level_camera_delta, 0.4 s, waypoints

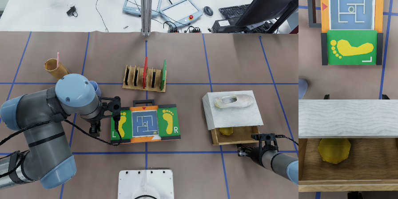R 471 768 34, -2 96 29, 100 0 6, 13. L -199 624 139, -11 99 -1, 7 0 -100, 88. Camera 820, 2 94 35, 100 -2 0

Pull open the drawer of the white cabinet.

R503499465500500500487 L500500500500500500500
